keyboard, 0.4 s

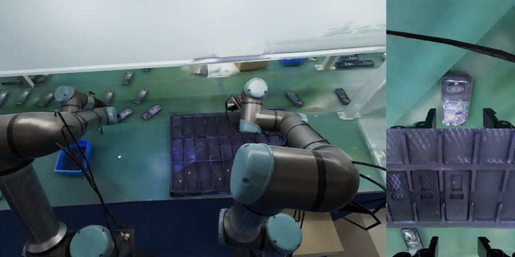R 199 872 686, -3 90 43, -100 0 -6, 52. L -432 976 750, 36 87 35, -70 0 71, 61. Camera 1028, -1 83 55, 100 2 0

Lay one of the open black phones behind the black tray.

R> x1 L> f1 w1
